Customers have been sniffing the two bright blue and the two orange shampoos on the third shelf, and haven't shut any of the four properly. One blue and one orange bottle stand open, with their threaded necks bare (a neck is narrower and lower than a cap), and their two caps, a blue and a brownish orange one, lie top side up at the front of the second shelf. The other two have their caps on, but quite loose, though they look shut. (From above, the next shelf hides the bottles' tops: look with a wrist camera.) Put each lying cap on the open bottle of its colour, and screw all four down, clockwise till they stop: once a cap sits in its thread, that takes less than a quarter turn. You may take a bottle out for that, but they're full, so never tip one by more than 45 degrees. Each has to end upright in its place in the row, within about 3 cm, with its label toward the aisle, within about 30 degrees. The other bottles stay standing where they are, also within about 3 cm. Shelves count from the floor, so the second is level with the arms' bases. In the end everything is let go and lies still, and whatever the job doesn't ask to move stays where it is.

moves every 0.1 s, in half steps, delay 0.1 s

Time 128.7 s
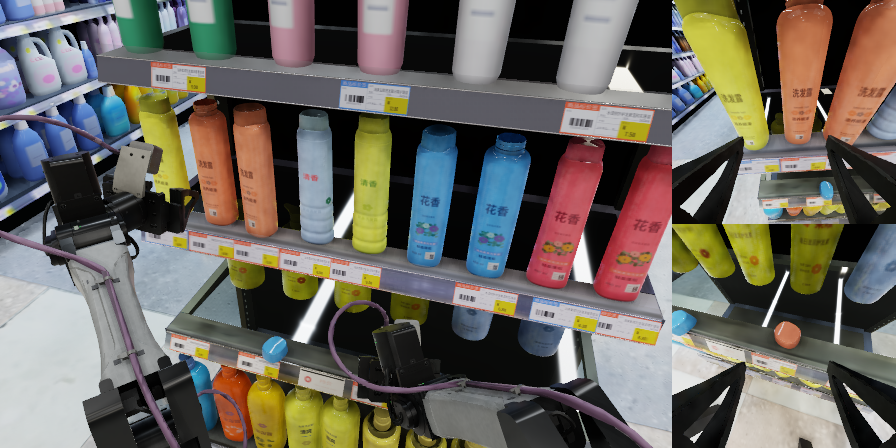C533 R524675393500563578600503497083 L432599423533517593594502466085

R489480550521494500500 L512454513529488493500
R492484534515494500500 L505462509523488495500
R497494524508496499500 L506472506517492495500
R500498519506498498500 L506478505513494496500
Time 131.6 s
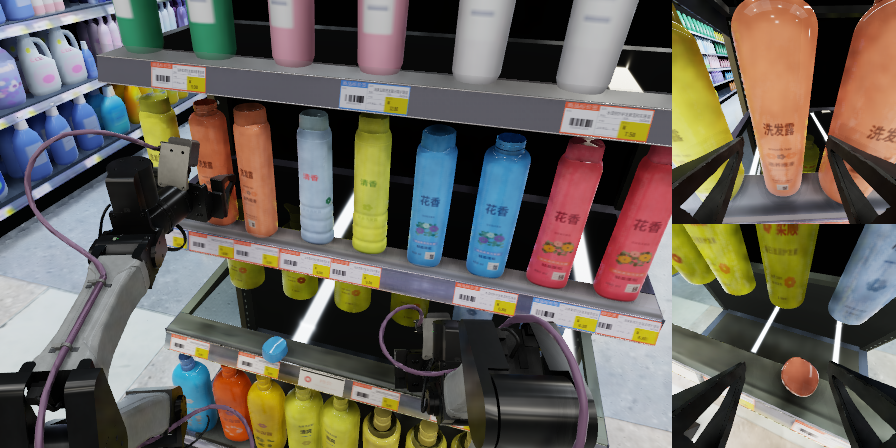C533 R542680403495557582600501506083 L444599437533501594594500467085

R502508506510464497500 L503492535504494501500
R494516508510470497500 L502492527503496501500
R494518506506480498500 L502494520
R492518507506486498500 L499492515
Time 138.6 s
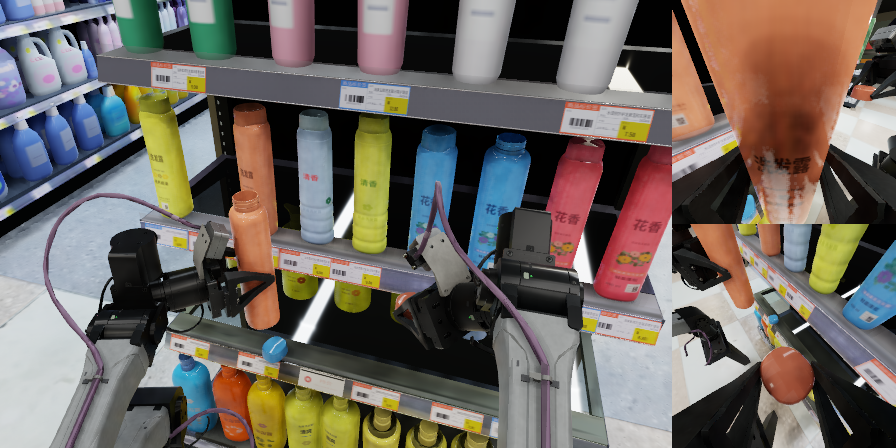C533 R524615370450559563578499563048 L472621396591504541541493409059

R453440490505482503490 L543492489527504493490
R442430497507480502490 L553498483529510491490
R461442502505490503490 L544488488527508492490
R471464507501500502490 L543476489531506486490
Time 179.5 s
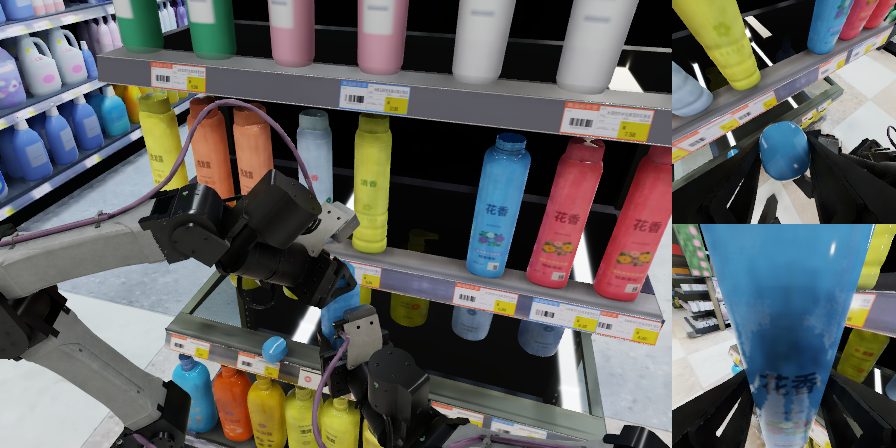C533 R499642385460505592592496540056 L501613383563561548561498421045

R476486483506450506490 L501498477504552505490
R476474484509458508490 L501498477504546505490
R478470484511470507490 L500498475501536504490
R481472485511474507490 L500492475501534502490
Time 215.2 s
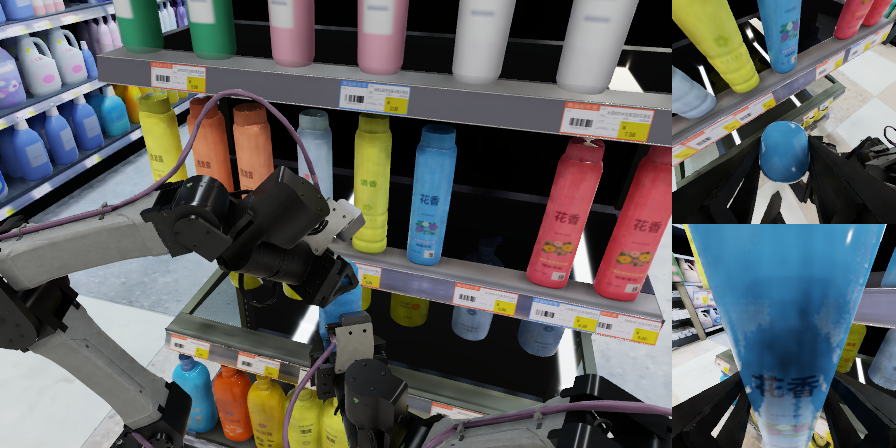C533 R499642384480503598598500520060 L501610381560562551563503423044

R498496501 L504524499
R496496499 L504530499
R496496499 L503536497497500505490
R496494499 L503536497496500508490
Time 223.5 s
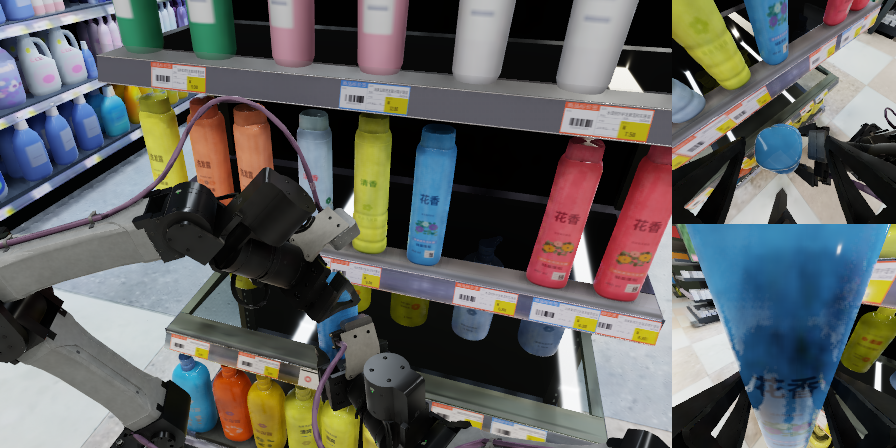C533 R498647383461512591592496540060 L500614381564563544554503416082

R497462503509500510490 L505484503499498492500
R498480501506500505490 L503488501
L500490500
R497508499 L498492501
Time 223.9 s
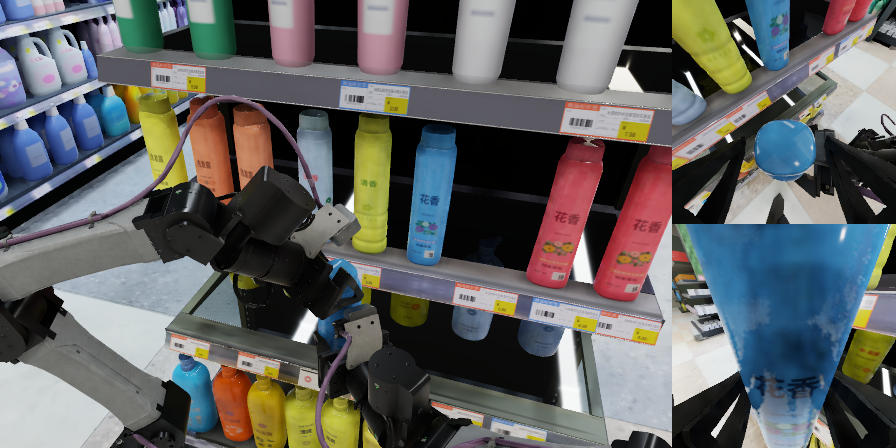C533 R498641384461504592592500539060 L501612381565561544555501417082

R497512499 L498494501
R497512499 L498494501
R498510501 L499494498
R500510500 L499496498
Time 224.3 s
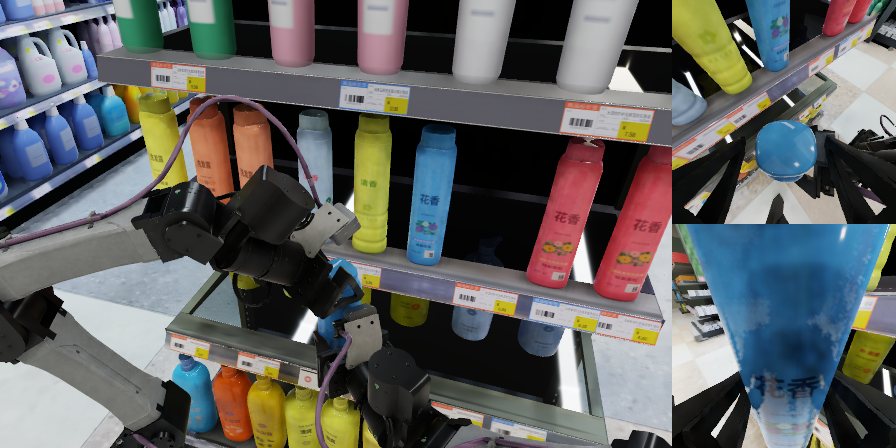C533 R498641383461504592592500539060 L501612381566561544555501417082

R500510500
R500508500
R500508500
R500508500
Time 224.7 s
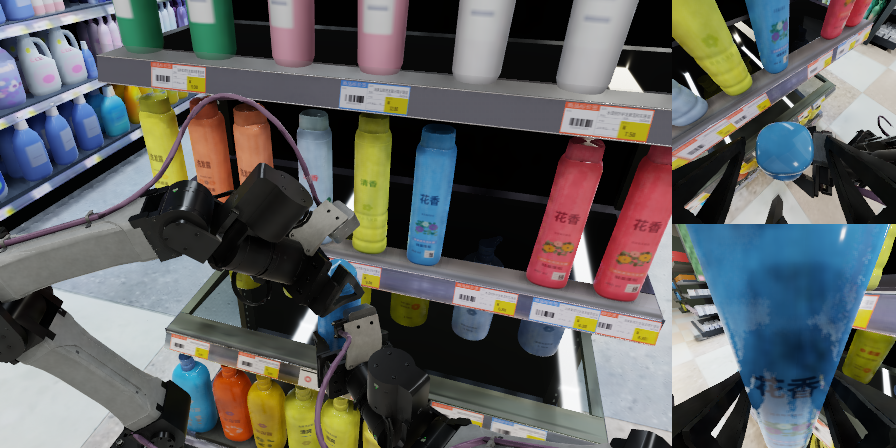C533 R498641384461504592592500539060 L501611381566560544555500417082

R500508500
R500506500
R500504500
hold
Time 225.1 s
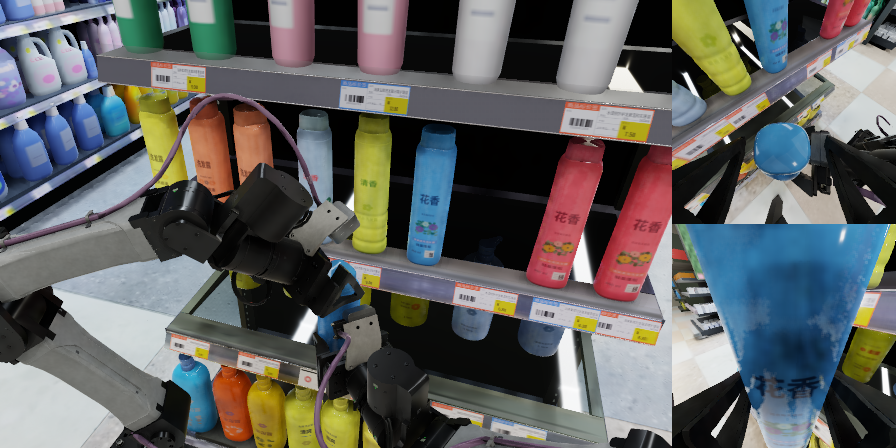C533 R498641384461505592592499539060 L501611381567561544555500416082

hold
hold
hold
L501508504501500502460
L501514510501500502460
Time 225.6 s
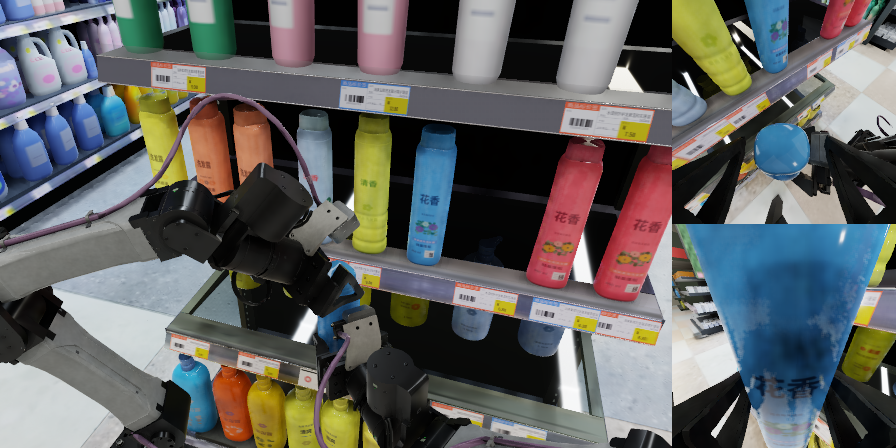C533 R498642384461506592592499539060 L501611381566561544555500417073

L501508508501500502460
L499502504503500501460
L501500504503498501460
L501500504503498501460
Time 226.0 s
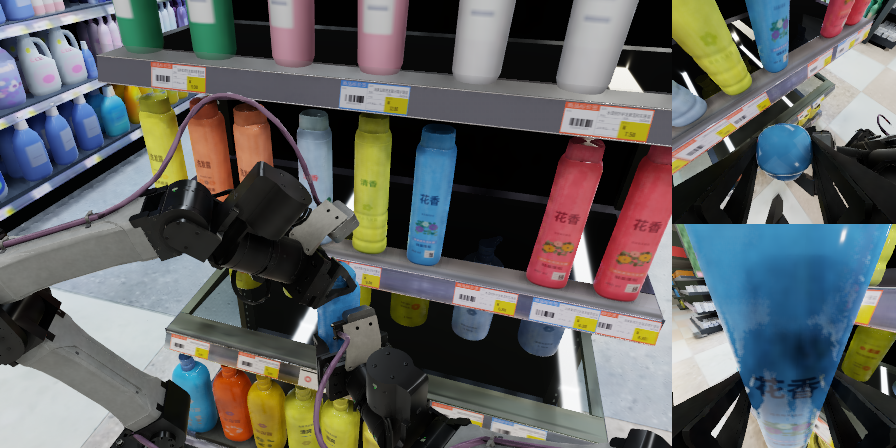C533 R498642384461506592592499539060 L501611381567561543554500416050

R495500497500486500490 L503506501502510499490
R492502494500472500490 L506510498499522498490
R487490492504458501490 L507514496499536498490
R481480487506452505490 L505518490500544500490
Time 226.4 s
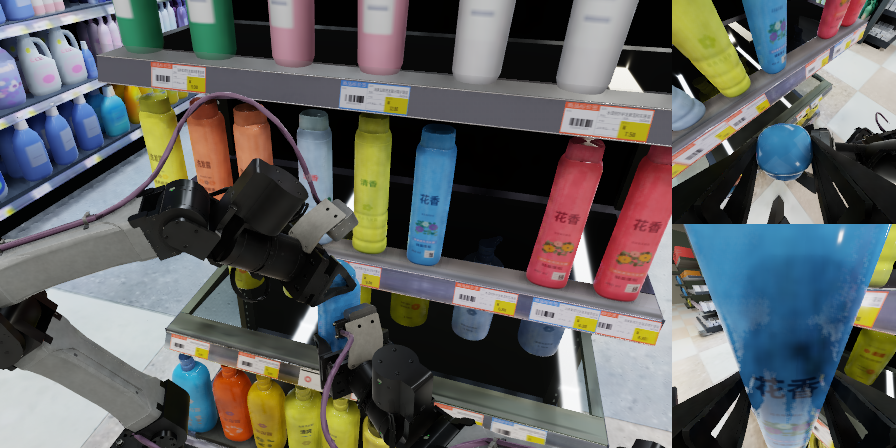C533 R498642384456506590590498544060 L501611382570560539550498414050

R477478486506456506490 L502520487501540504490
R476478483506452506490 L501516483500544506490
R479476481508448506490 L499510484501548508490
R483476485508454506490 L500510485500544506490
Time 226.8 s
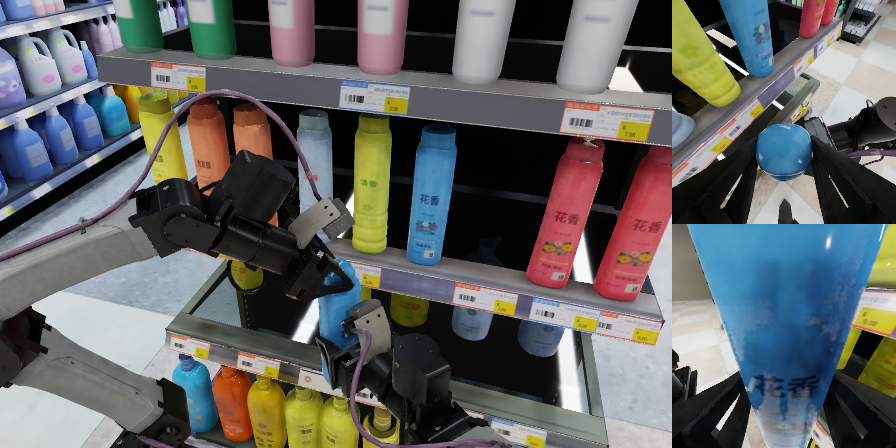C533 R498642384440507580580498560060 L501612383576559527535498406050

R483476485506460506490 L501508483500540506490
R482476483508464506490 L498508480502536506490
R484476484508466506490 L496508480502534506490
R485478486508468504490 L496510482502532506490
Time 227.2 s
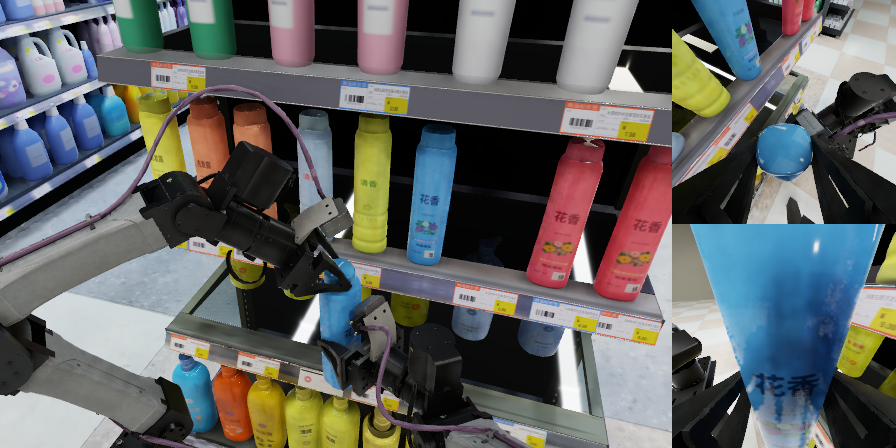C533 R498642384430507571571499571060 L501612383579560515521497402050

R500500500500500500490 L500500500500500500490
R500500500500500500490 L500500500
hold
R502504499 L501504502
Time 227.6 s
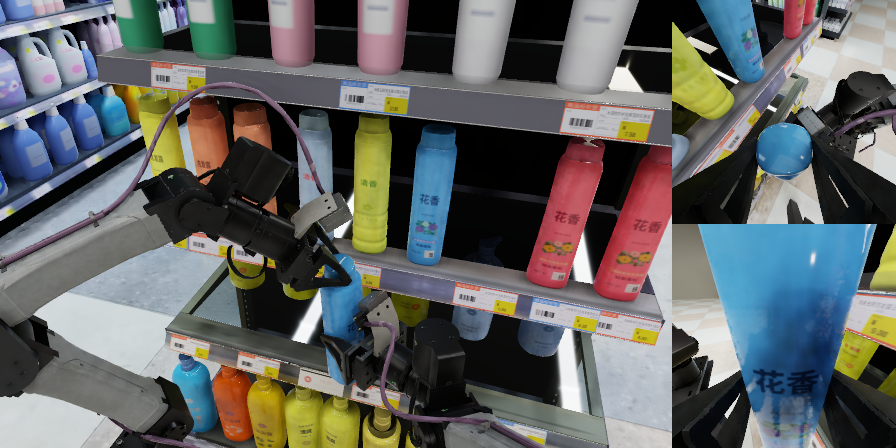C533 R499642386429507570570496571060 L501611385580559515521496402050

R499504498 L502506499
R499504498 L502504499499500503535
R499504498 L502504499499500503535
R499504498 L502506499499500503530
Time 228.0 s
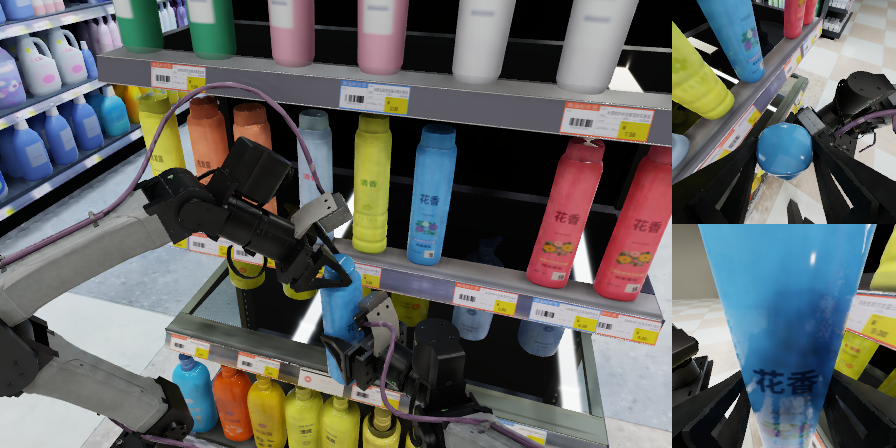C533 R499642386429507570570496571060 L501611385579559515521497402069

R499504498 L502504499
L500504500
R500504500 L500504500
hold
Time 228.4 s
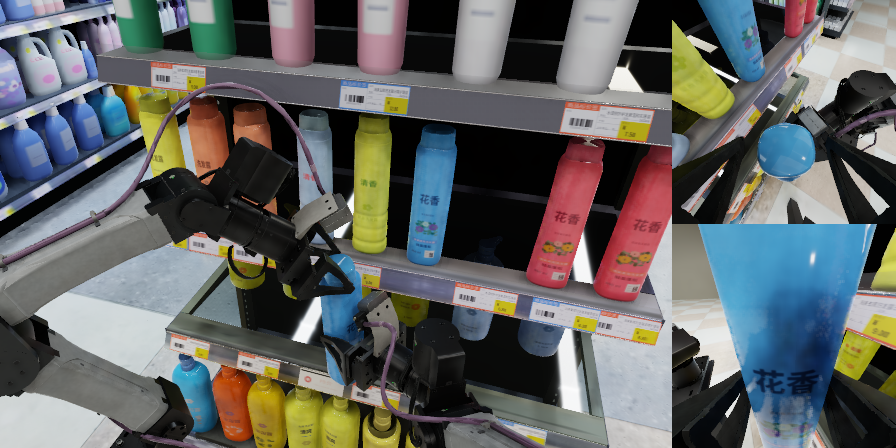C533 R499642385429507570570497572060 L501612385579560515521496402084

L475486493
L448472487497500503500
L449472485
R513504500493508498490 L440466496505492494500
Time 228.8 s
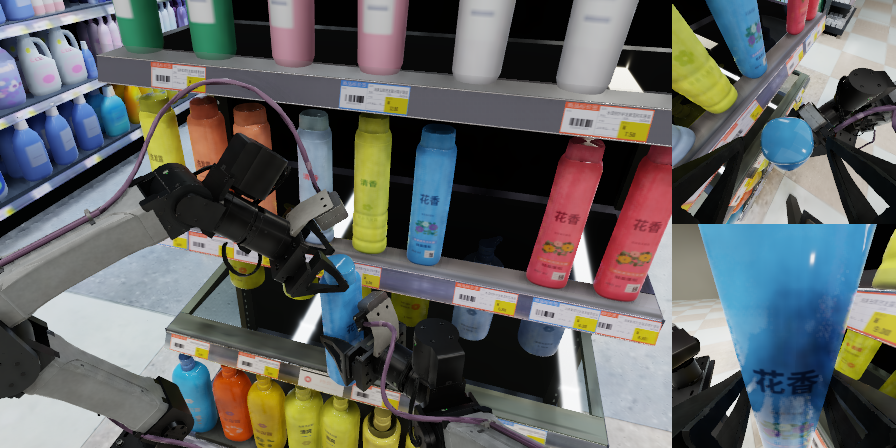C533 R499642385429507570570498572060 L498610385578561516523496403084

R525506500487516498490 L435472506509484489500
R550490492484530497490 L438476522514472485500
R570476488484540497490 L448478529519468479500
R557482494486536496490 L474494523513476488500
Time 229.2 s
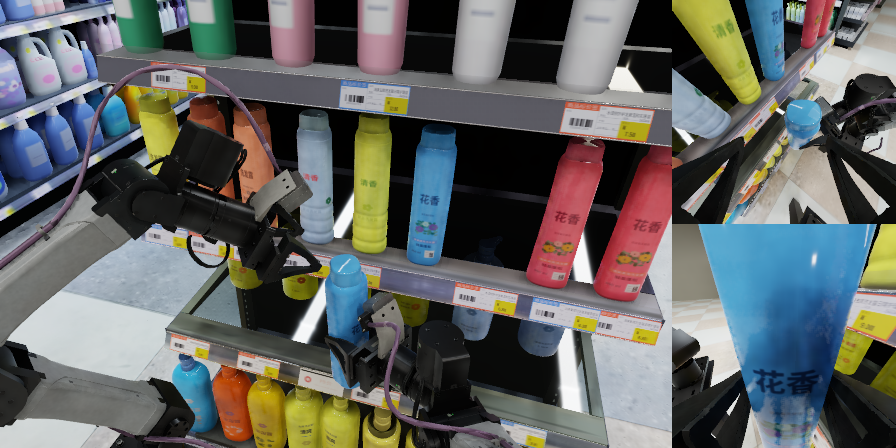C533 R502640384433508574574499568060 L488603387580554528533501406084

R558472496488536495490 L479496534510474486500
R558472496486538496490 L480494538510472486500
R563470493489540497490 L476496537512470486500
R568448489496542499490 L471490534514468483500
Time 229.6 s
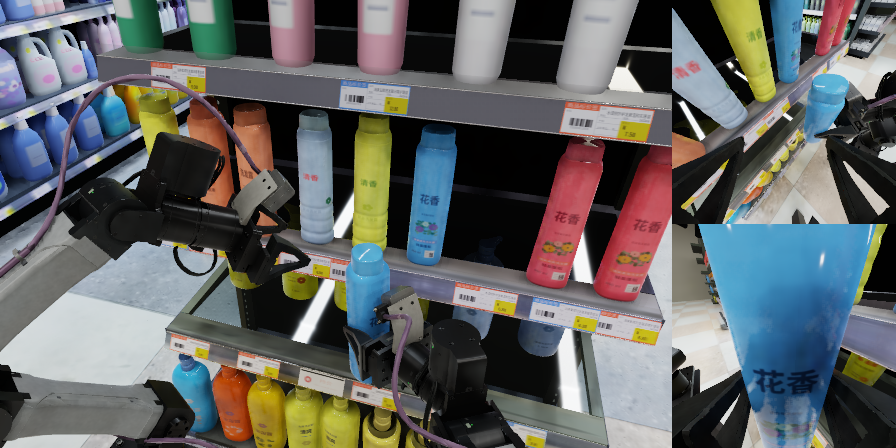C533 R510634382445509583584499555060 L483602390578548540544504410084

R572436490500542500490 L470484537515468481500
R570436490500542500490 L472484536515468481500
R574440489499544498490 L472486538513468481500
R575442485499546498490 L472486536515468481500
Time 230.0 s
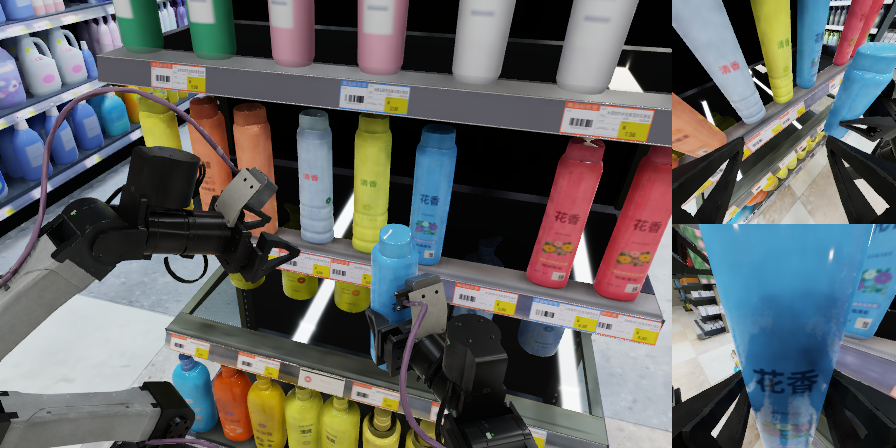C533 R518624380461506592592499539060 L478601393575539554556507417084

R572444483500544500490 L474484531515470481500
R577438484500546500490 L469484535515468481500
R579434483500546500490 L464482539516464478500
R572440483500542500490 L467484536515466481500
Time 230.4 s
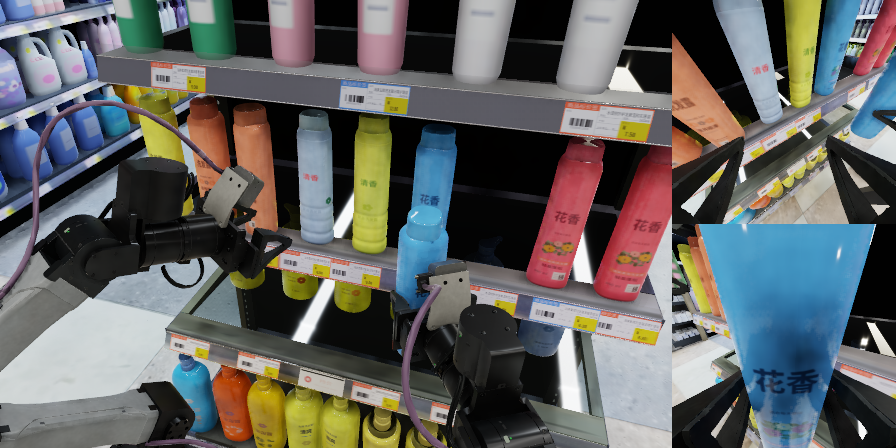C533 R527615378479505598598498521060 L474600397568530566568508427084

R571436486503544501490 L465480536516466478500
R574438487505544503490 L463476537516464478500
R572440488505544503490 L463478537516466478500
R575434497509546503490 L464480545518464477500
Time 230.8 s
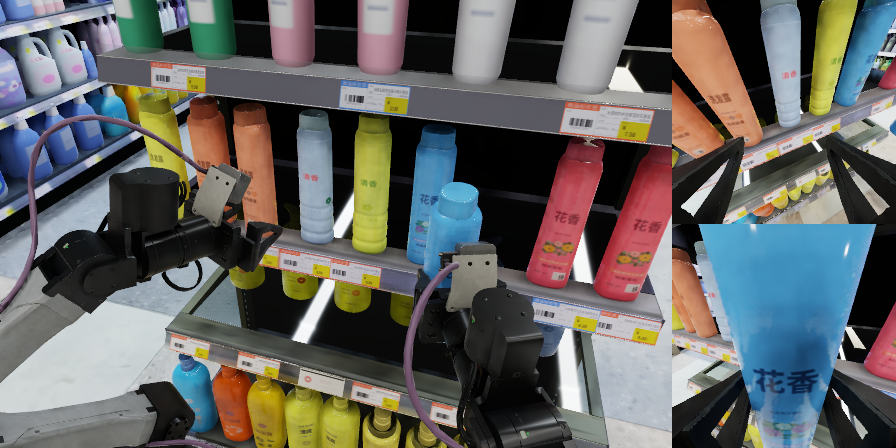C533 R536605376497502600600499503060 L469598401559521578579507439084

R577430505512550505490 L464482553519462475500
R566442509512542505490 L471484547516468478500
R561446527514538504490 L468482552518466477500
R559444540516534503490 L466480557520466477500
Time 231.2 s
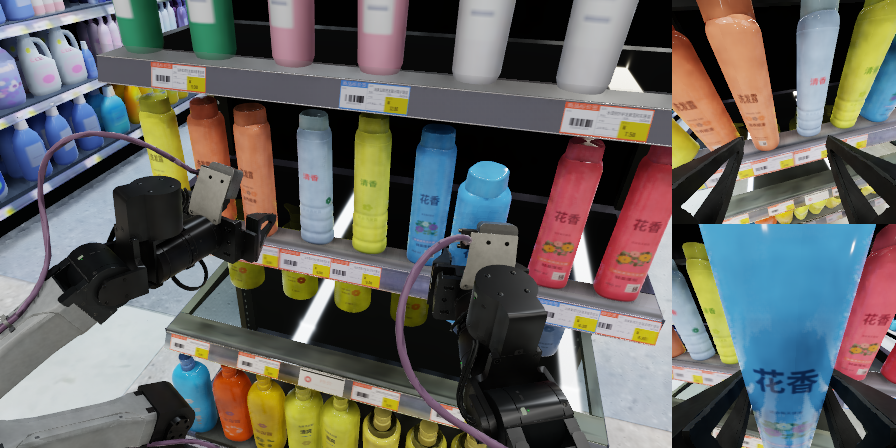C533 R544599378516500599599500484060 L465598408547512588588505452084

R555448560518526503490 L468494552515470483500
R544452572517516501490 L477504541511476488500
R526452550519506500490 L489502525508486491500
R516452550518498498490 L494500514506492492500
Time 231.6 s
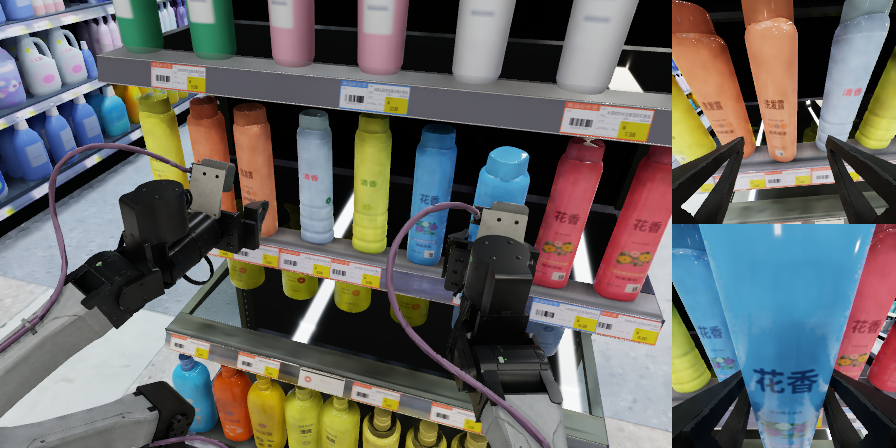C533 R554599389531502595595500469060 L460598414535505594594503465084

R513454548516496499490 L497498509504494492500
R515456546516498499490 L497502509503496495500
R512468536515498500490 L499506509
R506478525510498499490 L501508508
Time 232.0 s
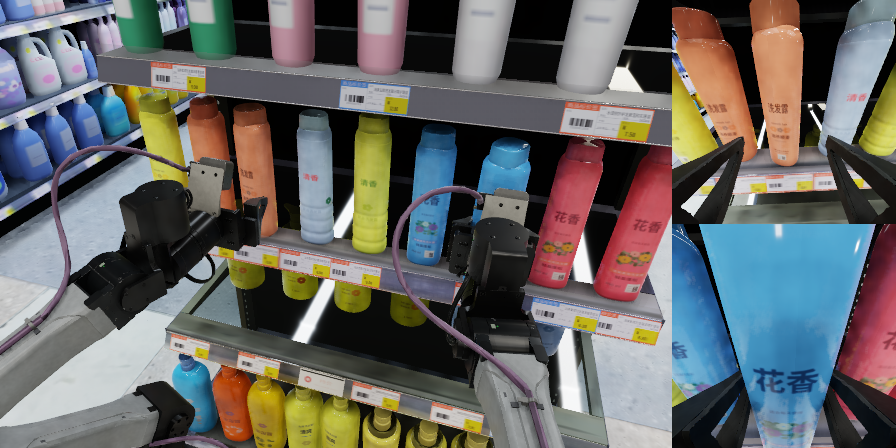C533 R557600399531502595595501469060 L460597415533502595595502467084

R505486515508500499490 L502508506
R504492513506500498490 L501504504
R506498513
R506502511
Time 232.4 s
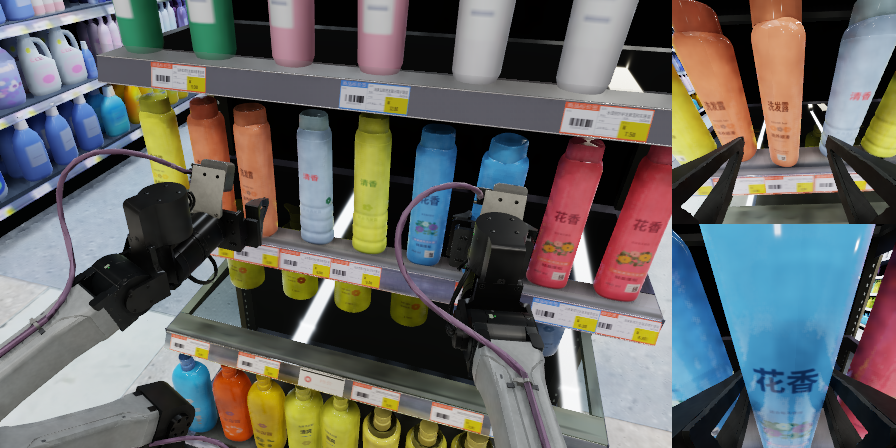C533 R557600402530500595595501470060 L460598416532502595595501468084

R506508511502502499490
R504510507
R507514508
R507518510
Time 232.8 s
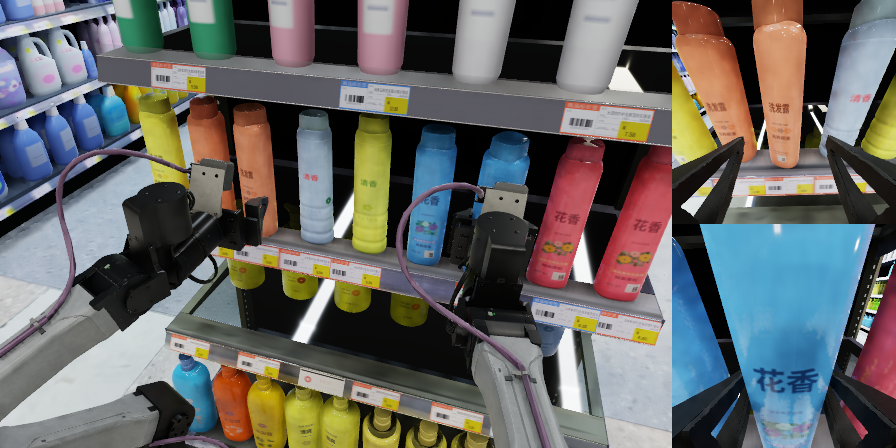C533 R558600404530499595595501470060 L460598416532501595595501468084

R507518510
R504518507
R503518503494502500490
R503518501494502500490
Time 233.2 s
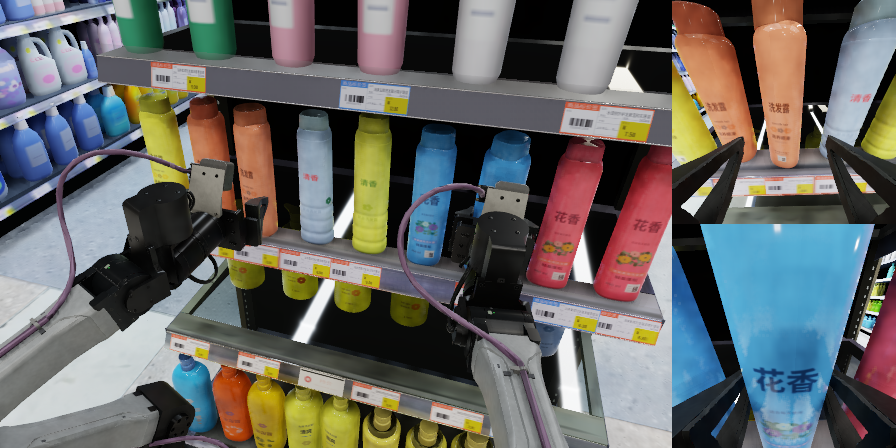C533 R559600405531497595595502469060 L460598416532501595595501468084

R503518501494502500490
R503518501494502500490
R503518501494502500490
R503518501494502500490
R501518502494500500490
R501518502494500500490
R501516502494500500490
R501516502494500500490
R501516502494500500490
R501516502494500500490
R501516502494500500490
R501516502494500500490
R501516502494500500490
R501516502494500500490
R501516502494500500490
R501514502494500502490
R501516502494500502490
R501514502
R501514502
R501514502
R501514502
R501514502494500502525 L508494518503502497500
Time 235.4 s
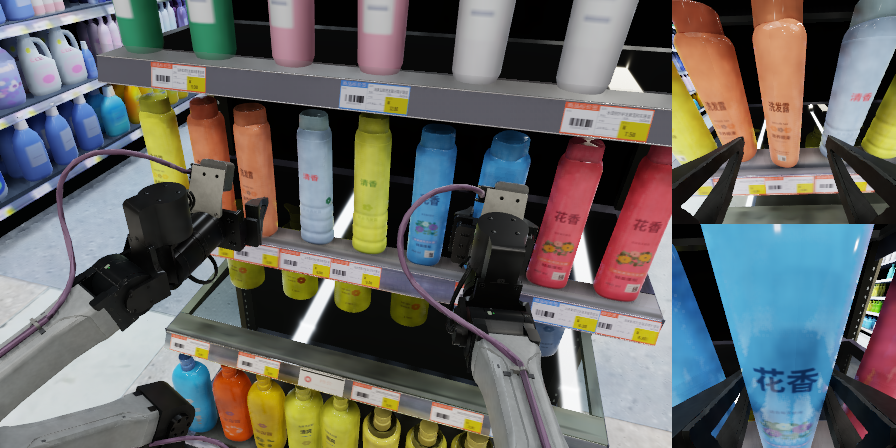C533 R559600405531497595595501470060 L460598416532502595595501468084

R501514502494500502525 L518488538508502493500
R500512500496500501523 L525488559508502493500
R499492498 L533484565510506493500
R494490475502502499500 L530486554507506496500
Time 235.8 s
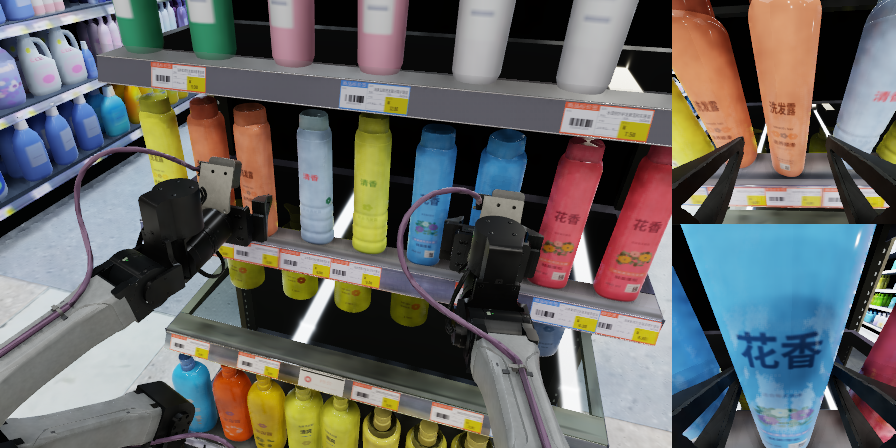C533 R559605405531504595595500469084 L461601423529504596596501471084

R488506456496502499500 L525490540507506496500
R480504431 L518482517507506496500
R477500421 L508476506509506495500
R480496423497504499500 L503470495510506493500
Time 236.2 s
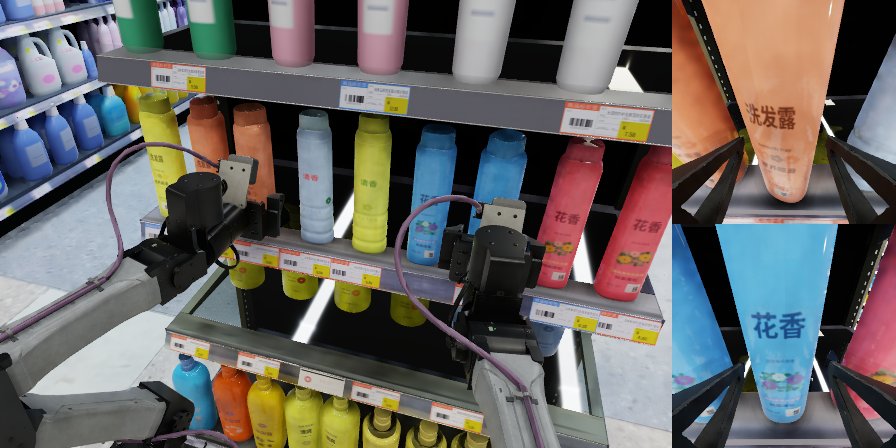C533 R557605398531505595595500469084 L465605431529508595596502471084

R489500447497506499500 L503468495510504493500
R493500458497506499500 L504470492510504493500
R495504466497506499500 L504470492511504494500
R494494462 L504474492509504495500
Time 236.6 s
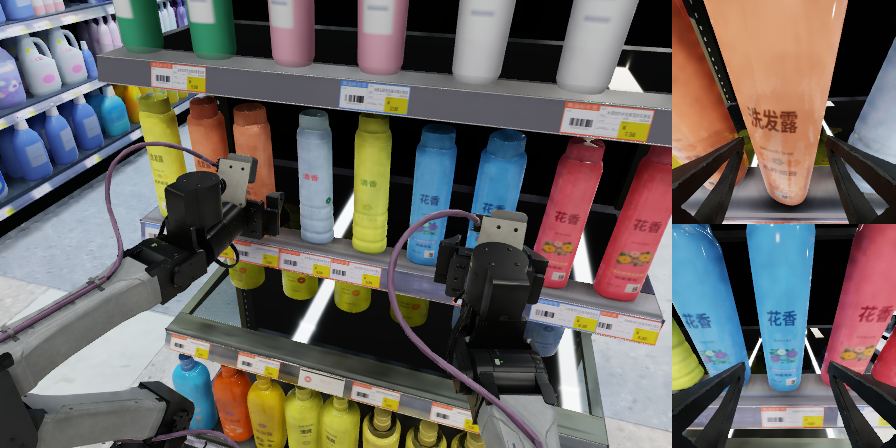C533 R554604389531504595595500469084 L464604431529507595596502470084

R497486463506504498500 L503480495507504496500
R499488471504504499500 L503490497
R498486475504504499500 L502496499
R497486478504504499500
